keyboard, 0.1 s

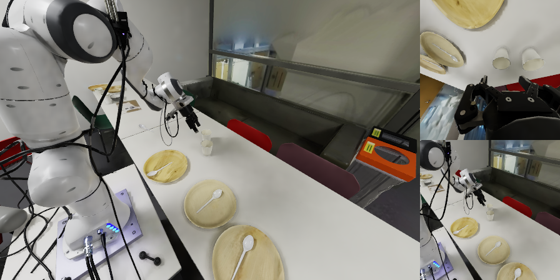R -57 489 721, 51 85 -16, 6 15 99, 88. Camera 681, 1 62 79, 100 -2 0

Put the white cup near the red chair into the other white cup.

> f7 w11 e2 l2
